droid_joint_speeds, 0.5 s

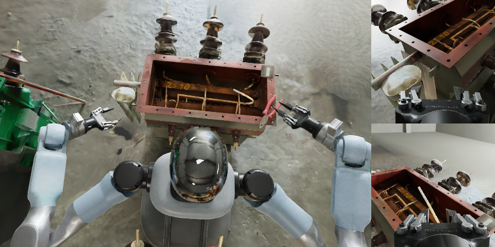R joints -150 39 131 122 73 -18 -54, 329 -338 855, 66 62 -43, 71 -70 8, 33. L joints 145 -41 -113 -123 -50 14 56, 292 373 704, 57 -51 -64, -73 -67 -11, 63. Camera -42 33 1701, 30 1 -95, 7 -100 2

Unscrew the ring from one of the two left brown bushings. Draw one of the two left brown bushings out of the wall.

[0.01, -0.13, -0.09, 0.01, -0.04, 0.16, -0.01, 0.69, 0.02, 0.08, -0.02, -0.02, 0.07, -0.07, 0.08, 0.40]
